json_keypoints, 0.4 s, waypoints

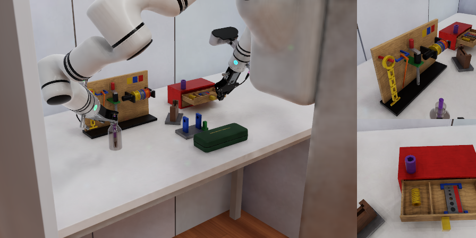R 389 -133 64, 50 -2 -87, -4 -100 0, 0. L 353 309 111, 53 -62 -58, -77 -64 -3, 21. Camera -631 852 578, 72 -57 -39, -62 -78 0
{"right": {"points": [328.9, -130.6, 168.4, 388.9, -123.1, 64.2, 388.1, -143.1, 64.2]}, "left": {"points": [289.4, 383.5, 180.6, 337.4, 296.1, 110.8, 369.4, 322.5, 112.0]}}

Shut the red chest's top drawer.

{"left": {"points": [292.8, 384.9, 180.2, 340.7, 296.7, 111.4, 371.9, 322.9, 111.6]}}
